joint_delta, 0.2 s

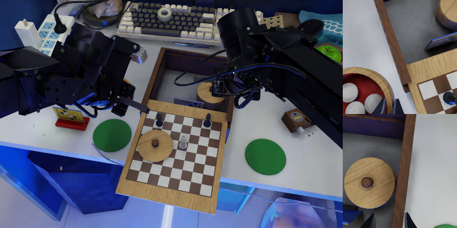R joints 26 121 108 -46 11 20, 495 -103 127, 51 4 -86, 5 -100 -1, 25. L joints -26 101 78 -28 -2 -1, 430 110 145, 56 -26 -79, -40 -92 2, 8. Camera 75 -28 605, 57 8 -82, 13 -99 0

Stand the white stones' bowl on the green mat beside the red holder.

R525586639422546583501 L524481431555556557492
